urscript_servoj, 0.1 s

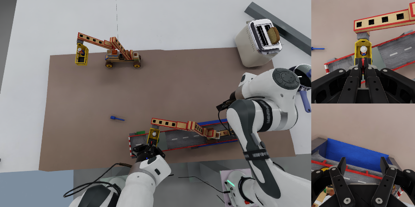R joints -55 -31 63 -117 28 101 -22, 461 -220 237, 0 0 -100, 38 -93 0, 67. L joints -25 -57 -21 -152 -10 126 -19, 295 155 287, 48 -15 -87, -26 -97 2, 5. Camera 324 140 934, 23 -2 -97, -5 -100 1
servoj([-0.9675, -0.5385, 1.1009, -2.0395, 0.4805, 1.7554, -0.3825]) # right
rq_move(59) # right
servoj([-0.4369, -0.9930, -0.3697, -2.6555, -0.1697, 2.1936, -0.3376]) # left
rq_move(239) # left

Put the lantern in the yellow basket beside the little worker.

rq_move(58) # right
servoj([-0.4438, -0.9744, -0.3529, -2.6694, -0.1937, 2.2030, -0.3183]) # left
rq_move(255) # left
